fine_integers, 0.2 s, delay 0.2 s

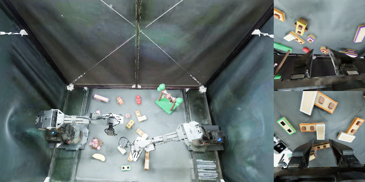R -106 -14 66, 0 0 -100, 93 -36 0, 50. L 129 137 115, 39 -20 -90, 14 98 -16, 46. Camera -223 8 1241, 45 -1 -89, 1 -100 2
-10601,-1376,6610,25853,17777,31,5036,12888,13690,11489,1399,27108,-2579,4570

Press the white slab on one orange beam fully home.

-10545,-1253,3874,25854,17803,22,5164,12875,13682,11501,1423,27107,-2577,4670
